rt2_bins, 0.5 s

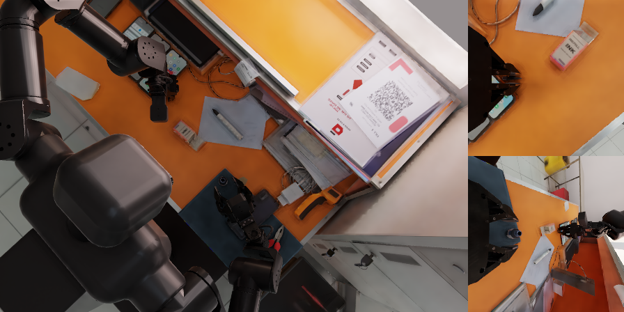R 255 -73 47, 22 84 -50, 97 -26 0, 53. L 321 275 10, -1 0 -100, -74 67 0, 17. Camera 173 -193 1317, 13 13 -98, 72 -69 0

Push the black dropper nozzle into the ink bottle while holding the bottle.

0 129 135 119 128 128 128 143 129 128 128 127 127 128 255
